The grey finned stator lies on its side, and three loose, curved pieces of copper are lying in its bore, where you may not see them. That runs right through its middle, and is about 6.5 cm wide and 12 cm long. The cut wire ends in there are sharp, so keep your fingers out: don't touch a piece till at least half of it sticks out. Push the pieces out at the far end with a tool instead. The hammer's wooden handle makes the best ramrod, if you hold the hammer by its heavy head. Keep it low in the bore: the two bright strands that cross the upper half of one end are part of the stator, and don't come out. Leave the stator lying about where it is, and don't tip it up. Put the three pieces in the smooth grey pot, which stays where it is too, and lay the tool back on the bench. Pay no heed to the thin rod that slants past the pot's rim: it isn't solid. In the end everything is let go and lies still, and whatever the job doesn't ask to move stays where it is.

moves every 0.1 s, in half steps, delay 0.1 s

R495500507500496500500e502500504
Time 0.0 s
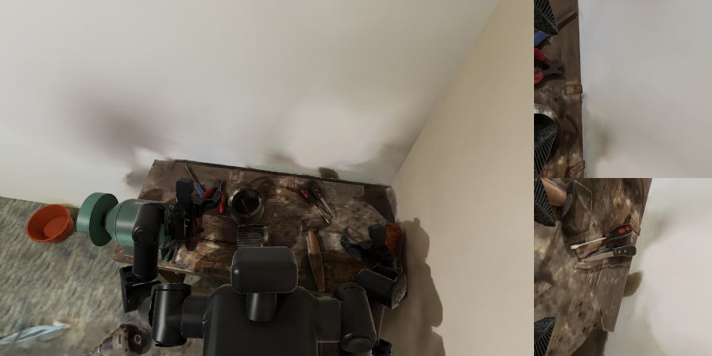C557 R580790384481557580597499524095e567783266 L442757414519548586598500479095e399772316

R480502522502488502500e505504516
R458502542504478502500e513506531
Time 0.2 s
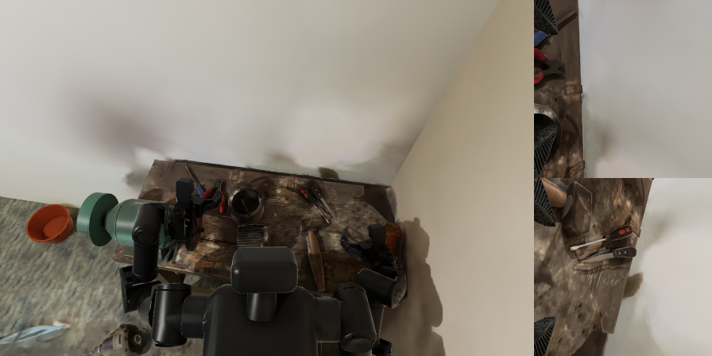C557 R579790385479557580596499526095e568783267 L442757414519548586598500479095e399772316

R437504556506466503500e518506547
R420504566508456501500e524506560
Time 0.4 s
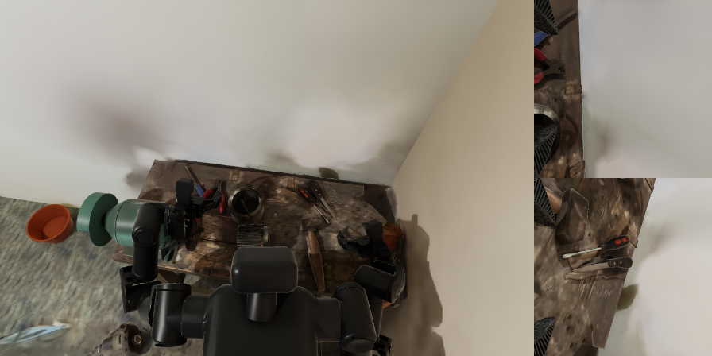C557 R574791390471555578593499536095e569783270 L442757414519548586598500479095e399772316

R410508569506448501500e529504574
R403510563506442499500e534500585
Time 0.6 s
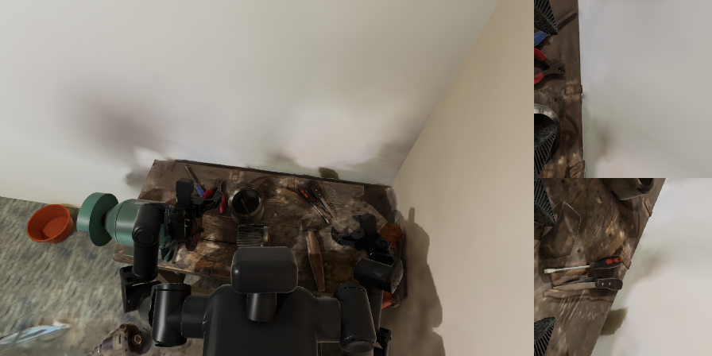C557 R564792396457553573586499551095e571784276 L442757414519548586598500479095e399772316

R408512553504440496500e534494589
R413520538501436492500e536488591
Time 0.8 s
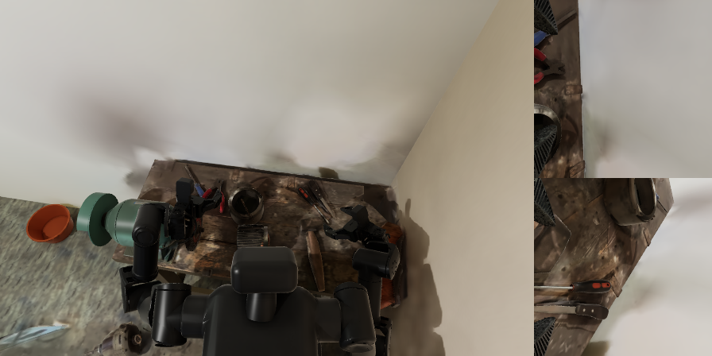C557 R554793401442552563573498569095e574784284 L442757414519548586598500479095e399772316

R428524527501436488500e536480591
R449530513497440484500e536476587
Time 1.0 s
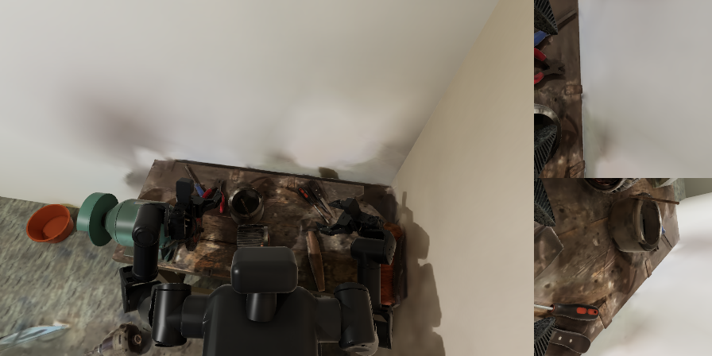C557 R545796404430554548554495584095e578783293 L442757414519548586598500479095e399772316

R472532501494444482500e534470583
R493534495494448482500e531468575
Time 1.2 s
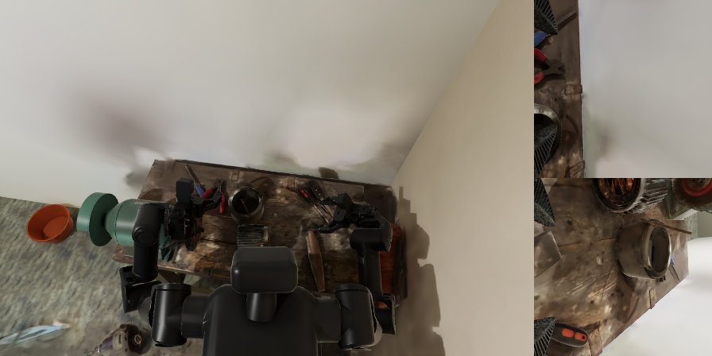C557 R539800403424560526529495596095e582779303 L442757414519548586598500479095e399772316

R511532491494454482500e528466566
R523526490492462483500e525466556
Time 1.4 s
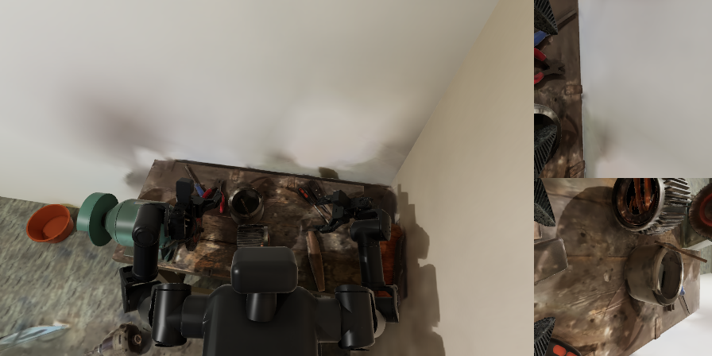C557 R540804401425565511511496599095e585776310 L442757414519548586598500479095e399772316

R529520489492470483500e520470546
R528514493495478486500e515476533
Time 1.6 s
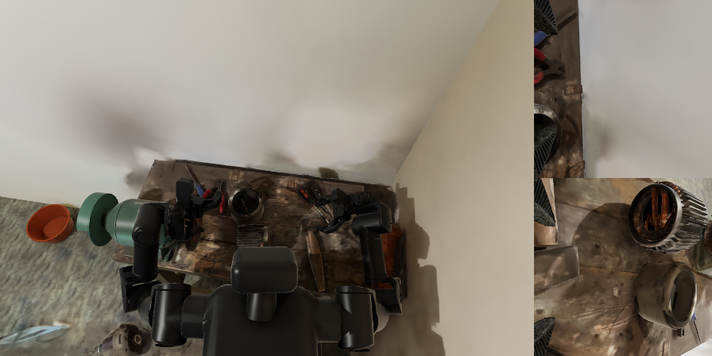C557 R542806400427568503502498600095e586774313 L442757414519548586598500479095e399772316

R520508498497488492500e510486519
R510502501e505494508
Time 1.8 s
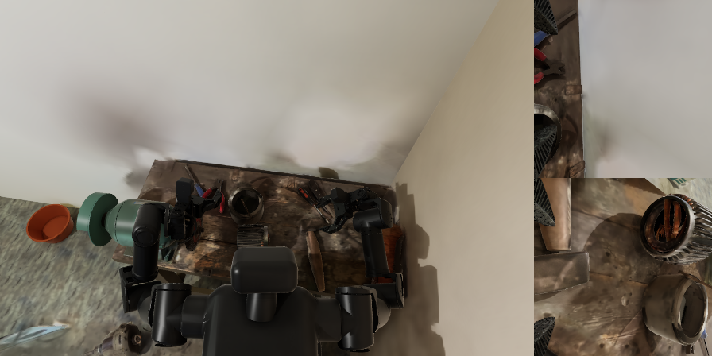C557 R544807400430571497495499600095e588772316 L442757414519548586598500479095e399772316

hold
hold
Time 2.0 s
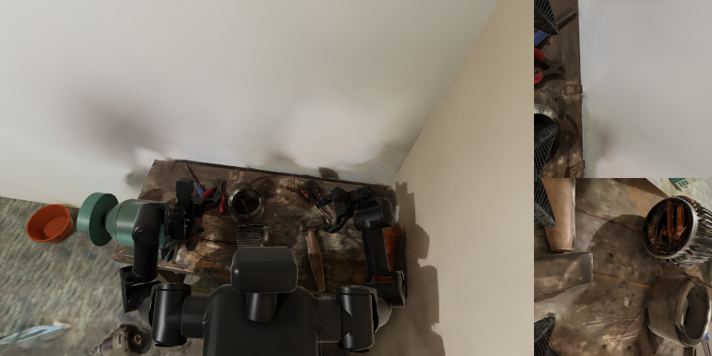C557 R545808400430572496494500600095e588771317 L442757414519548586598500479095e399772316

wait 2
R498522500500492500487
R498544502500482500487
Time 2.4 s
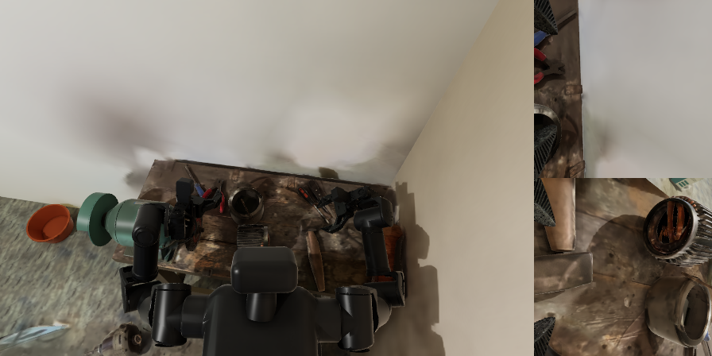C557 R545808400431572495493499600094e588771318 L442757414519548586598500479095e399772316

R496548502498484500479e513476529
R496540504498488500485e517472529
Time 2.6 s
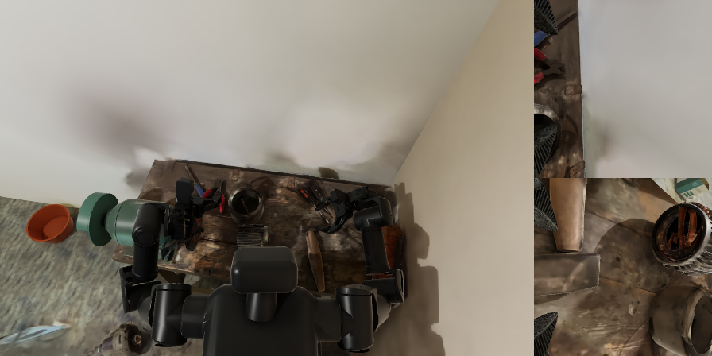C557 R544813400431571491486499599085e588770320 L442757414519548586598500479095e399772316

R506536501500492498487
R500528502500498498492
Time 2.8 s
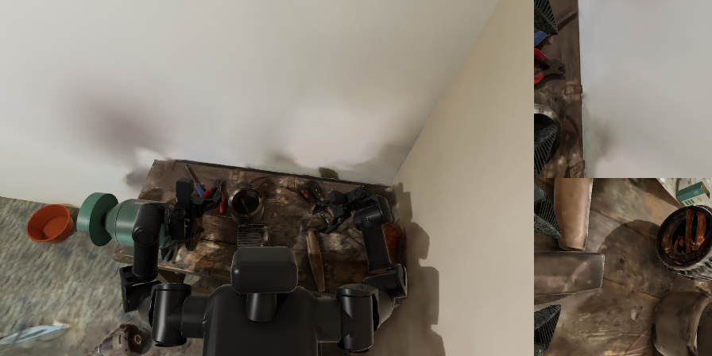C557 R545818400431572488482499598072e589768322 L442757414519548586598500479095e399772316

R496514500500500500460
R494504501500500500460e510492501
